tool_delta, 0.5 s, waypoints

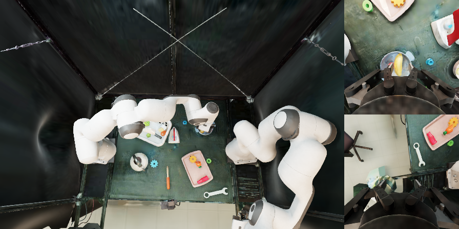R 344 1156 -190, 0 100 0, 20 0 98, 85. L 201 1292 393, -2 100 -2, -93 -1 36, 47. Camera 1377, -1 94 35, 100 1 0

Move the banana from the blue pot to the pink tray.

R500500500 L498491512501497504499
